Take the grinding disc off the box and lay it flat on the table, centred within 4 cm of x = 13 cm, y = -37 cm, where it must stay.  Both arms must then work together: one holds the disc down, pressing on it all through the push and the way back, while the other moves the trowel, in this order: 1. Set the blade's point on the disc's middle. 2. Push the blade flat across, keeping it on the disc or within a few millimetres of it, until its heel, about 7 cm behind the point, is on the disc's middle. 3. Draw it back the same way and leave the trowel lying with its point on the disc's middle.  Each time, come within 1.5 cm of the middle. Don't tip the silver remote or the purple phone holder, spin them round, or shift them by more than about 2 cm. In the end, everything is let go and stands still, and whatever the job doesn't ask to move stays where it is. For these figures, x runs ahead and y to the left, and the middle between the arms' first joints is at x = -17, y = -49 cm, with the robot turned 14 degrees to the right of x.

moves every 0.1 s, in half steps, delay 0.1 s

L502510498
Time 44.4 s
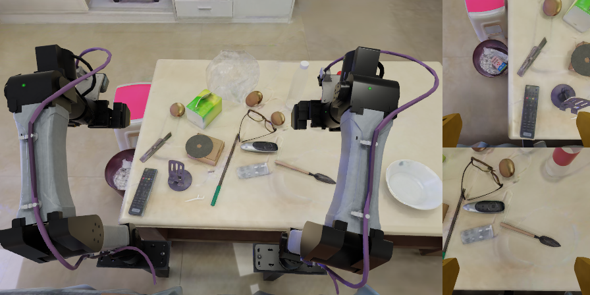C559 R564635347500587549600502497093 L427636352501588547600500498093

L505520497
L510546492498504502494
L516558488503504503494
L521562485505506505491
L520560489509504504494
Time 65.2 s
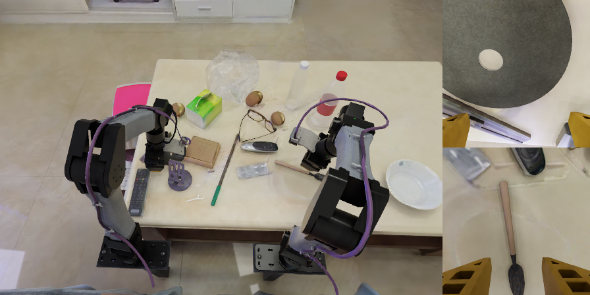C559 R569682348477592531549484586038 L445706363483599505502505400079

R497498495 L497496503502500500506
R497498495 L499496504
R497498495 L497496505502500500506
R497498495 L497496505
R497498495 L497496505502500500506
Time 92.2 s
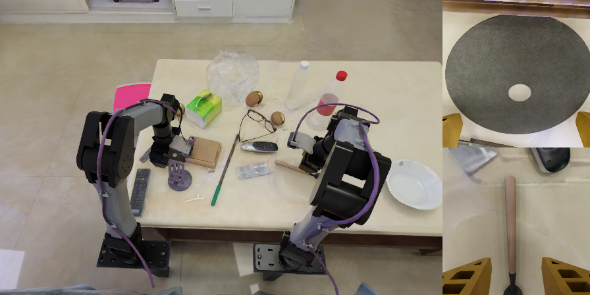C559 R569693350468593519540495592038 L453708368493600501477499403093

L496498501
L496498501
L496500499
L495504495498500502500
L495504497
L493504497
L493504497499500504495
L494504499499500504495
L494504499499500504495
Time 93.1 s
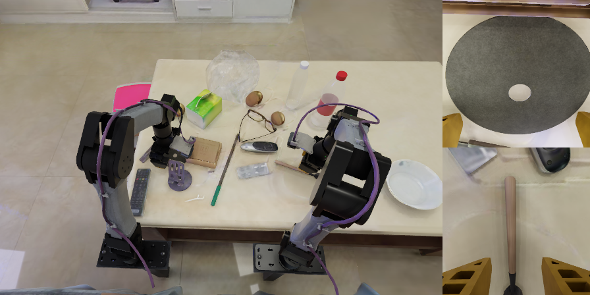C559 R569693350468593519540495592038 L453708368494600501476499403092

L492504500499500504506
L492504500
L492504500
L492504500
L492504500
L492504500
L494504499
L494504499
L494504499
L494504499
L494504499
L494504499
L494504499
L494504499
L494504499
L492500500500498502500
L489496498
L481494496502494502500
L470492492505488503500
L464492485505484505500
L460492484505478505500
L465492489505480505500
L467492489505478505500
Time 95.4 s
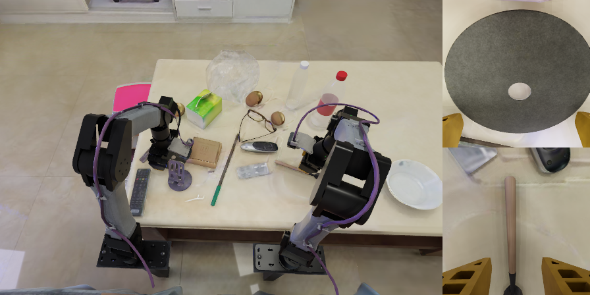C559 R569693350468593519540495592038 L451708365493600502479500402091

L468492487505476505500
L468492487505476505500
L472494486505476503506
L477494489507476503500
L477494491505480503500
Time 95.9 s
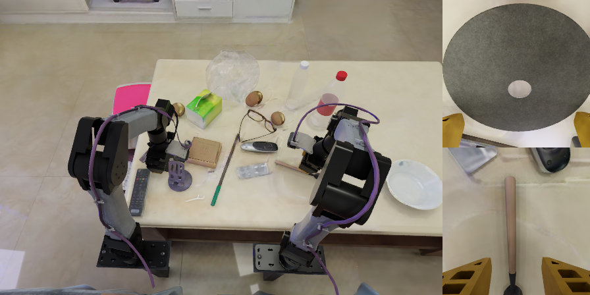C559 R569693350468593519540495592038 L449708362491600502486501401088

L482494492504482501506
L485494499506484501500
L488494501506486501506
L488494503506488499500
L489494505506490499506
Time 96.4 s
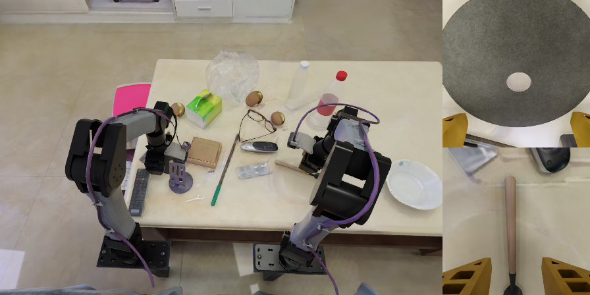C559 R569693350468593519540495592038 L448708360490599501490500400082

L491494506506490499500
L491494506506490499500
L492494508506490499500
L492494508506490499500
L492494508506490499500
L492494508506490499500
L492494508506490499500
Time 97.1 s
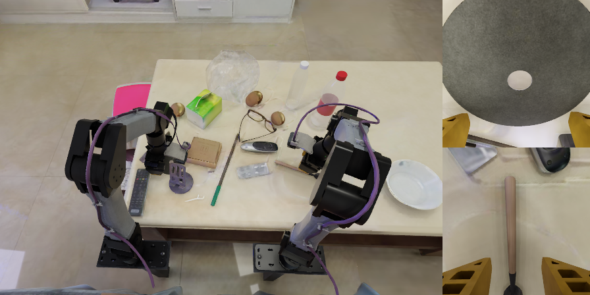C559 R569693350468593519540495592038 L447708360490599501491500400080

L493494508506492499500
L494494510506494499500
L496494511506496499500
L498494511506496499500
L498494511506496499500
L499486513506498499506
L499480513506498499500
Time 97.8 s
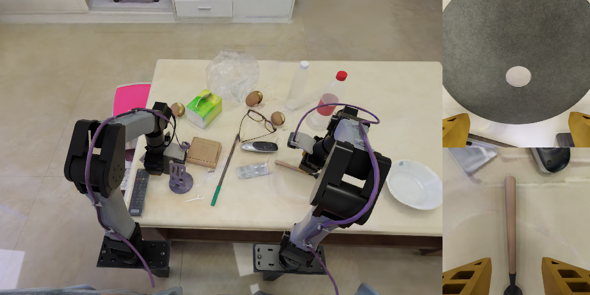C559 R569693350468593519540495592038 L446708360490599500494500400078

L500462516506496499506
L503446522506494499506
L508440527507484496500
L514438538511474494506
L518448545514462491500
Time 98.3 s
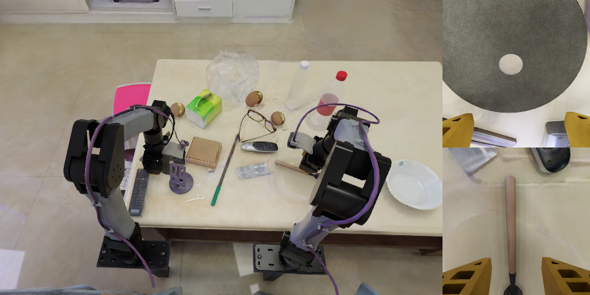C559 R569693350468593519540495592038 L446705358489599496498496400072

L522458546514454489506
L526466545513448487500
L530474545511446485506
L532480544509444486500
L532480544509444484506
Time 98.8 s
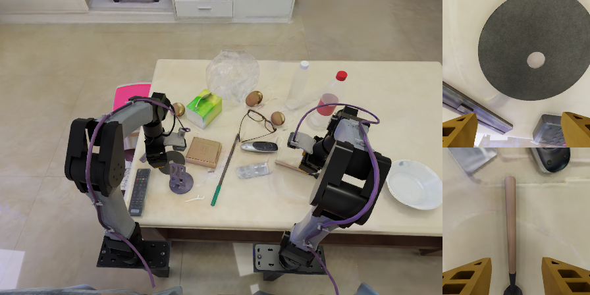C559 R569693350468593519540495592038 L447701361491599495526498403066

L533482546513444483500
L533482548515444484506
L534486550515444486500
L535490556517442486506
L535492558520444487500
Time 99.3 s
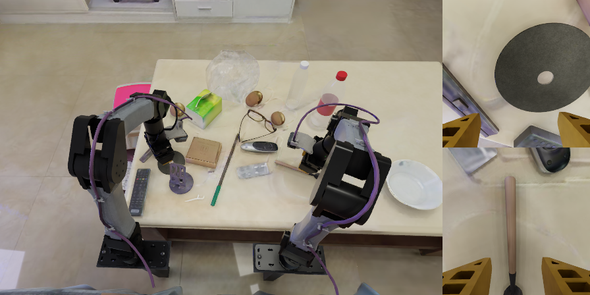C559 R569693350468593519540495592038 L450701363496600493559497419060

L538492561522444487506
L539492567526444488500
L543492573528444488506
L545494574530446487500
L545494574530448487506
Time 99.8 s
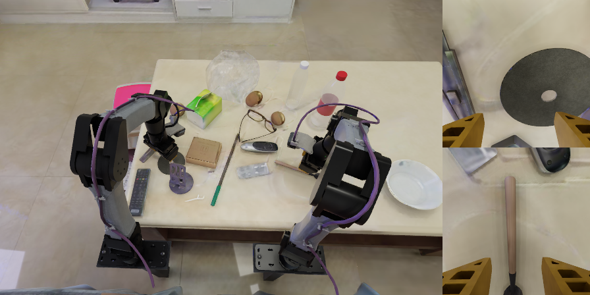C559 R569693350468593519540495592038 L451702364498600495581499442055

L545498572526454490500
L541504567525460490500
L540508563521468491500
L536506562519476494500
L533502558519484494500
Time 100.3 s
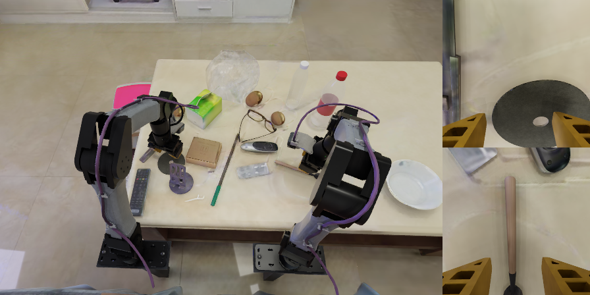C559 R569693350468593519540495592038 L454706366498600496594501466052

L532500561520490496500
L532498563520492496500
L532498563520492496500
L532500561520494496500
L532504563521494495500
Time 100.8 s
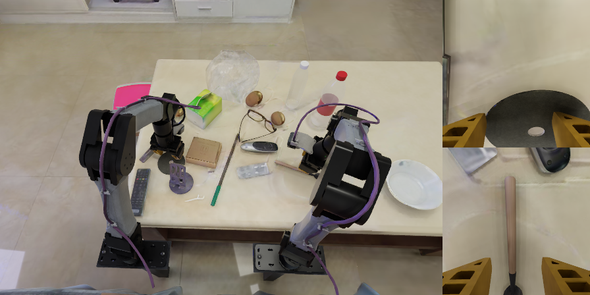C559 R569693350468593519540495592038 L455708366497600493596501473052

L532504563521498495500
L532504563521500495500
L532502561521500495500
L531504559521500493500
L531504559521502493500
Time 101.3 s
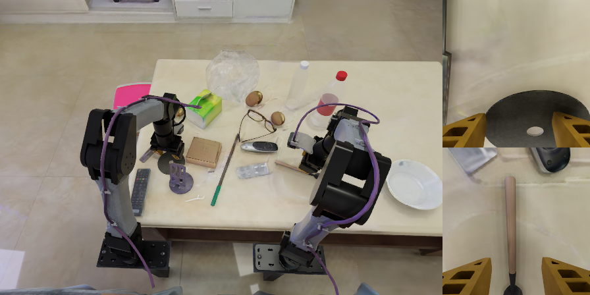C559 R569693350468593519540495592038 L455708365496600492597502475052

L532504561521502493500
L531504559521502493500
L532502561521502493500
L532504561521502493500
L532504561521502495500
L532504561523502495500
L532504561523502495500
L531504559521502493500
L500500500500500500500
hold
L503500505
L505500505
L512486526510502498500
L519470547518502496500
L529470559519502494500
L537470568521504493500
L537474568521502493500
L537490555515504495500
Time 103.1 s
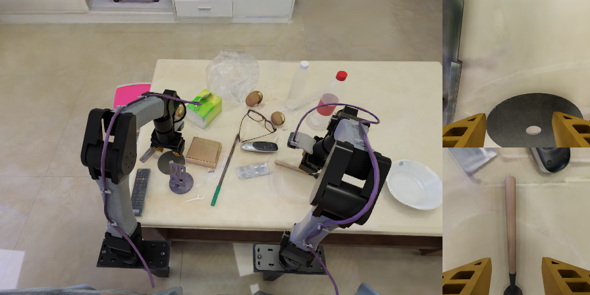C559 R569693350468593519540495592038 L456706368497600495597502475052

L537500547511504495500
L539502547511506495500
L535496546511504495500
L530494543513504495500
L527498539511504495500
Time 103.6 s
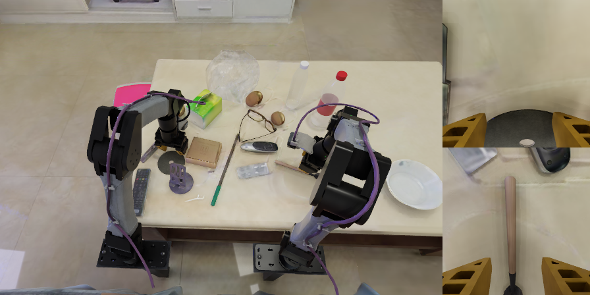C559 R569693350468593519540495592038 L458708370496600494597502474052

L526500535511504495500
L526498535511504495500
L526498535511504495500
L522496534511502495500
L518496533511500495500
L518496533511502495500
L518496533511502495500
L519496533511502495500
L519496533511502495500
L519496533511502495500
L518496533511502495500
L518496533511502495500
L518496533511502495500
L518496533511502495500
L518496533511502495500
L517496531511502495500
L514496526509502496500
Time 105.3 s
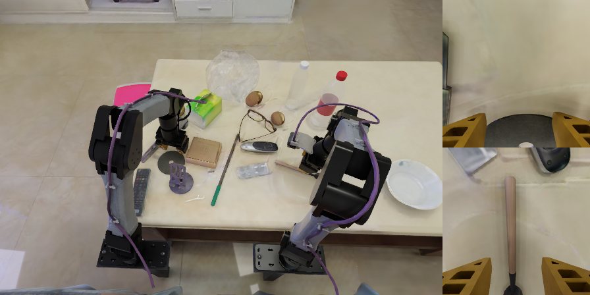C559 R569693350468593519540495592038 L459708372496600495596502474052

L510494518508500498500
L506494509
L503496503
L501496504
L500496502
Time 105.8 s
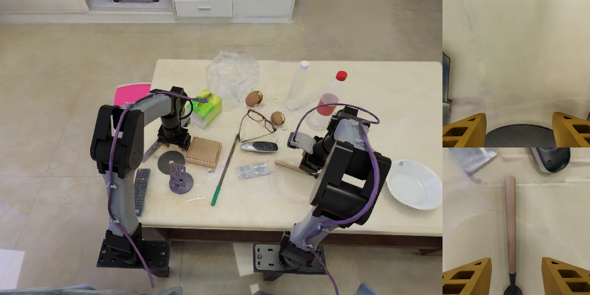C559 R569693350468593519540495592038 L460708374497600497596502474052

L500496502
L500496502
L500496502
L500496502
L500496502
L500496502
L500496502
L500496502
L497500495
L494502491498500500500
L493504487
L491506479
L488506474494500501500
L489504476
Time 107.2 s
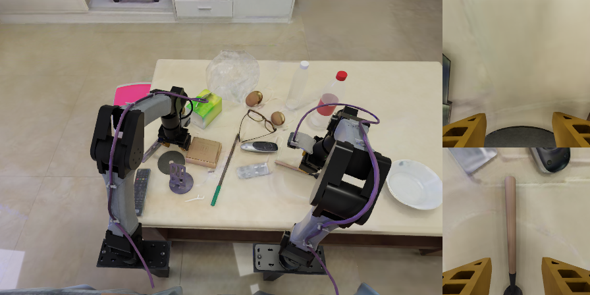C559 R569693350468593519540495592038 L460708374497600498597502474052

L489502478
L493502479
L498504480
L496504480
L496504480
L496504480
L496504480
L496504480
L496504480
L496504480
L496504480494502501500
L496504482494502501500
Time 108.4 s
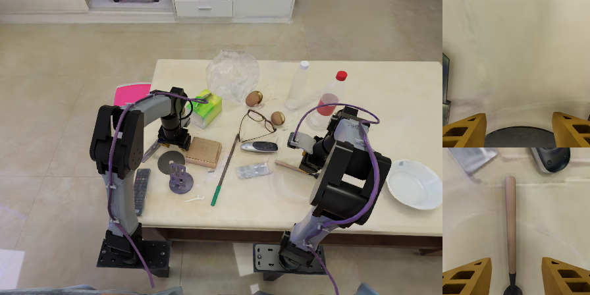C559 R569693350468593519540495592038 L460708374497600498597502474052

L496504480494502501500
L496504480494502501500
L496504480494502501500
L496504482492502502500
L496504480492502502500
L493496485494502501500
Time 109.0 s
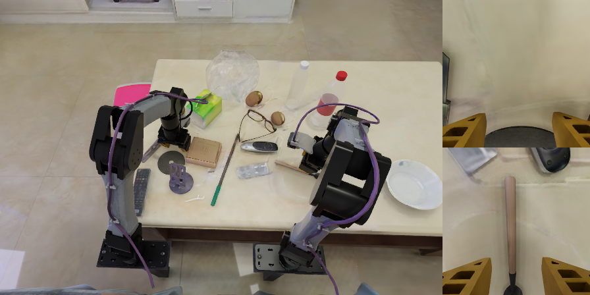C559 R569693350468593519540495592038 L460708374497600499597502474052

L492488490496500501500
L492488490
L492488490
L494494491
L498498492
L499498496
L500498498
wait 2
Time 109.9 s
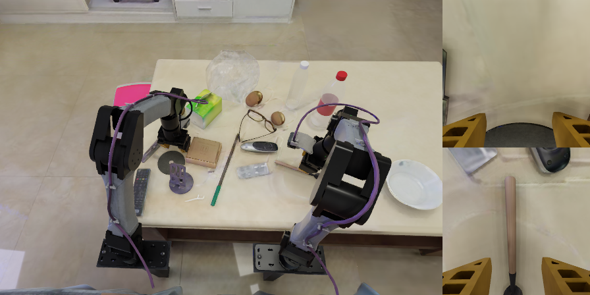C559 R569693350468593519540495592038 L460708373497600497597502474052

hold
L489496498
L481492498498496500500
L482494494
L485496487496498501500
L483496489
L479496488498496500500
L477496489
L475496489498496500500
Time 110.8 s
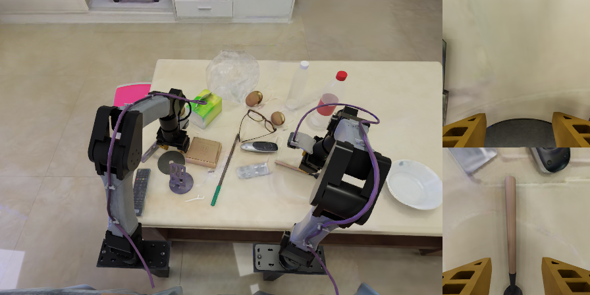C559 R569693350468593519540495592038 L459708371497600496597501476052

L476498491498496502500
L474498492498496502500
L473498490
L471498490498494502500
L472498492499496504500
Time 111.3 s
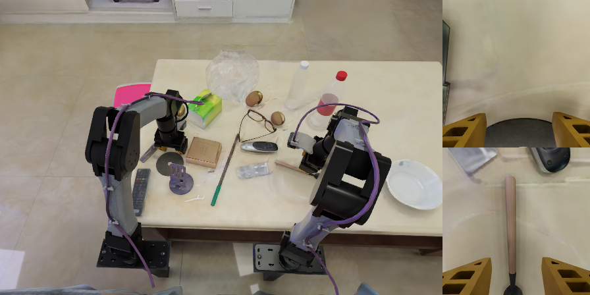C559 R569693350468593519540495592038 L457708370499600494597500478052

L472498494
L476498495
L476498495
L477498497
L479498498
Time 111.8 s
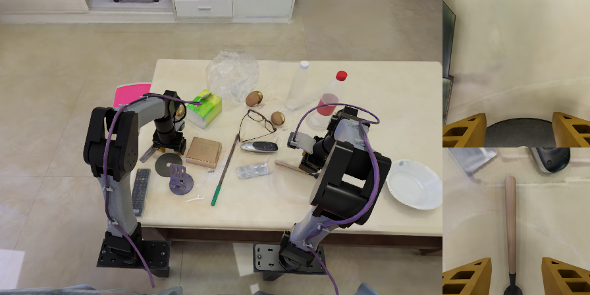C559 R569693350468593519540495592038 L456708369499600494598499479052

L479498498
L479498498
L479498498
L479498498
L482498500
L484498501
L490498500
L492498502
L492498502
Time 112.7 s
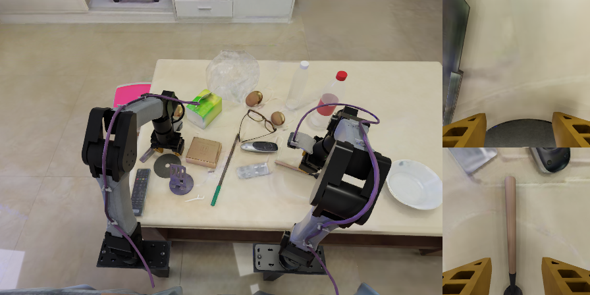C559 R569693350468593519540495592038 L455708369499600494598500480052

L494498501
L494498501
L494498501
L494498501
L494498501
L494498501
L494498501
L494498501
L496498501
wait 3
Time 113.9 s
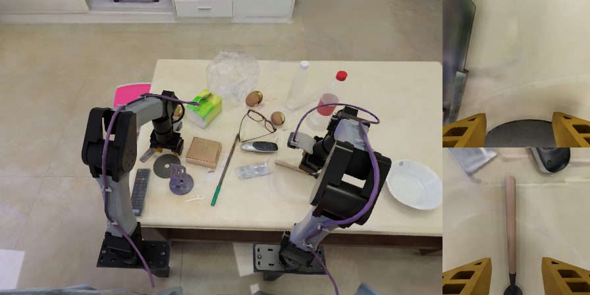C559 R569693350468593519540495592038 L454708369497600494598502479051

hold
hold
L498500498498496498500
L491500496
L489500496498494498500
L489500496498494498500
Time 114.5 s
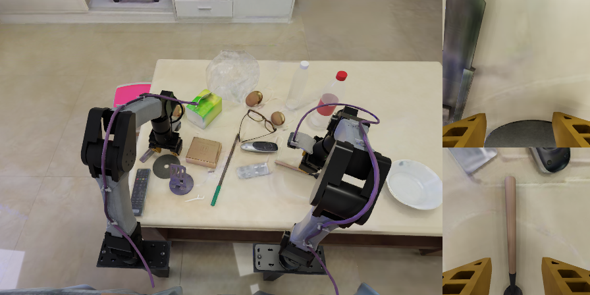C559 R569693350468593519540495592038 L452708369497600494598502480051

L495500497
L501500496
L503500497
L505500497
L505500497
L505500497
L505500497
L505500497
L505500497
L505500497
L505500497
L505500497
L505500497
R496500501 L505494497502500498500
R492502502502500502500 L504488499503500497500
R485504505503500503500 L504474499509500494495
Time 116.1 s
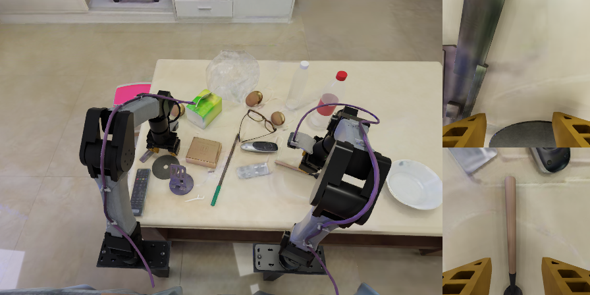C559 R569693350468593519540495592038 L451708368496600493598502482051

R475508508505498505500 L505460505513500493495
R462512513508498508500 L501450506519500484492
R454514516510498510500 L495446507523500474492
R458512522510500510500 L490452500522504462492
R460510523512502510500 L492456502527508453492
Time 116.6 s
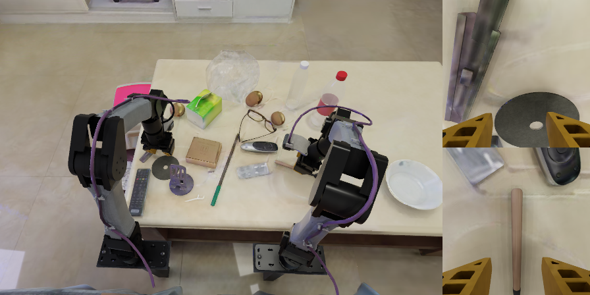C559 R564696351465592518537496593038 L447701364503600497599497485038

R470512523508502510500 L499462506530510448492
R475514518504502509500 L506466511533512448492
R483510516504502507500 L515472523532514458492
R484518512497502507500 L520480526534514460492
R485522507495502507500 L521484528536514459492
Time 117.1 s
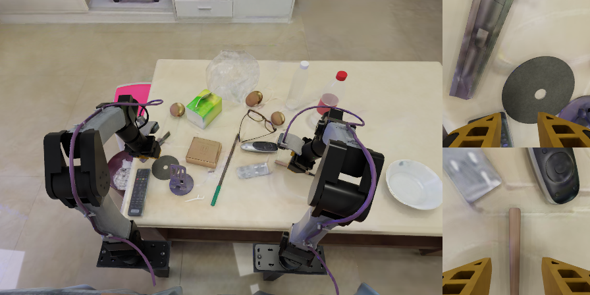C559 R561698353463591521538494592038 L443697358525597504596476485025

R487522507495502507500 L518486525535512464492
R487516507497502507500 L515484530537510465492
R488514509497502507500 L516482533538510467492
R488514509497502507500 L513484532540510467494
R490512508 L512482536535510474495
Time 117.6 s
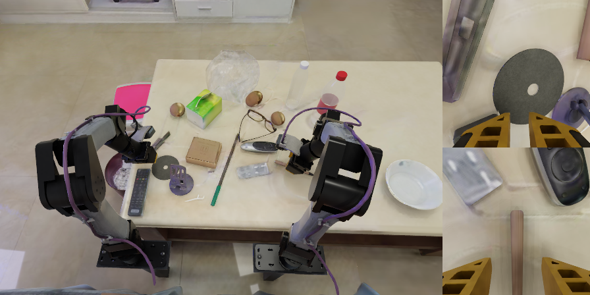C559 R560701353461591517538498592038 L443699355542590511590460482010

R490508510 L514480536534510478495
R490506510 L513476538535510480495
R490506510 L512478534531508483500
R492506508 L510478535528506486500
R492506508 L510478537525506490500
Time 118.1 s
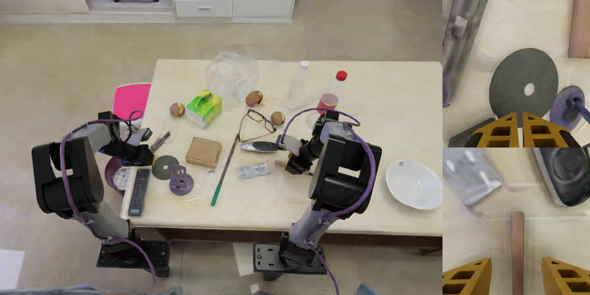C559 R559701353461591517539499592038 L444699354551585516585453479000

R491506506 L508478537523506493506
R491506506 L508480535523506493500
R491506506 L508478535523506493500
R491506506 L508480535523506493500
R491506506 L506480536521506493500
